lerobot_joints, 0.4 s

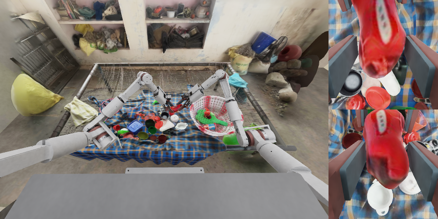R joints 145 -84 -103 -58 55 106 -74, 613 -102 234, -7 62 -78, 99 10 -1, 41. L joints -128 -99 134 -78 -43 86 39, 607 -52 220, -2 -54 -84, -100 3 0, 47. Torso joints 332. Base. Camera 117 2 839, 61 0 -79, 0 -100 0
{"right_j1.pos": 145.1, "right_j2.pos": -83.7, "right_j3.pos": -102.8, "right_j4.pos": -58.4, "right_j5.pos": 55.3, "right_j6.pos": 106.0, "right_j7.pos": -74.2, "right_grip.pos": 52, "left_j1.pos": -128.1, "left_j2.pos": -99.5, "left_j3.pos": 134.2, "left_j4.pos": -78.3, "left_j5.pos": -42.6, "left_j6.pos": 86.4, "left_j7.pos": 38.7, "left_grip.pos": 60, "t1.pos": 332.3, "forward.pos": 0.0, "left.pos": 0.0, "turn_left.pos": 0.0}

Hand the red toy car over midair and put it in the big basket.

{"right_j1.pos": 145.1, "right_j2.pos": -83.7, "right_j3.pos": -102.8, "right_j4.pos": -58.5, "right_j5.pos": 55.3, "right_j6.pos": 106.0, "right_j7.pos": -74.1, "right_grip.pos": 0, "left_j1.pos": -128.1, "left_j2.pos": -99.5, "left_j3.pos": 134.2, "left_j4.pos": -78.3, "left_j5.pos": -42.6, "left_j6.pos": 86.4, "left_j7.pos": 38.8, "left_grip.pos": 83, "t1.pos": 332.3, "forward.pos": 0.0, "left.pos": 0.0, "turn_left.pos": 0.0}
